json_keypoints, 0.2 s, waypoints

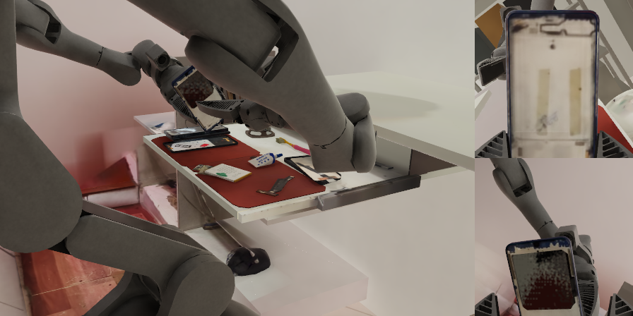R 410 -36 188, -7 100 -1, 88 7 46, 93. L 432 50 137, -6 -97 -22, -80 18 -58, 74. Camera -140 -875 389, 55 77 -33, 82 -58 0
{"right": {"points": [418.9, -156.0, 188.6, 360.3, -40.1, 161.8, 460.3, -32.6, 213.9]}, "left": {"points": [439.2, 167.1, 162.8, 394.4, 58.5, 109.9, 469.2, 41.8, 163.8]}}

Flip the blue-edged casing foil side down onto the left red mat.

{"right": {"points": [414.1, -170.4, 192.6, 359.9, -52.2, 164.4, 462.2, -48.7, 216.6]}, "left": {"points": [453.6, 167.5, 171.4, 408.7, 65.6, 108.8, 473.9, 41.7, 162.0]}}
